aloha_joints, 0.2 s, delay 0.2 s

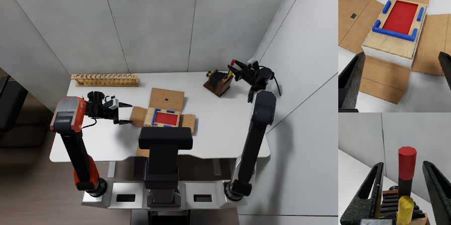R joints -20 138 -86 -64 58 7, 584 -344 244, 75 66 0, 66 -75 3, 41. L joints 2 115 -53 5 -70 70, 336 183 138, 16 -93 -35, -99 -17 0, 84. Camera -114 -35 986, 48 2 -88, 2 -100 -1
[0.029, 2.006, -0.919, 0.091, -1.218, 1.230, 0.89, -0.352, 2.401, -1.493, -1.112, 1.013, 0.123, 0.44]

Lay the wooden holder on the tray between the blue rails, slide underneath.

[0.029, 2.006, -0.919, 0.091, -1.218, 1.230, 0.90, -0.373, 2.421, -1.576, -0.827, 1.103, -0.057, 0.44]
